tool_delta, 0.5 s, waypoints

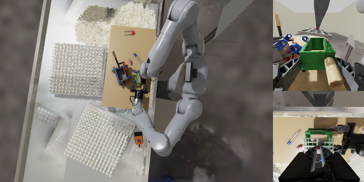R 38 938 174, -15 99 3, -10 1 -100, 6. L 32 1026 143, 10 26 96, 99 0 -10, 70. Camera 1167, 0 100 7, 100 0 0

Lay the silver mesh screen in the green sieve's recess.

R505499514500500500494 L500500500500500500459
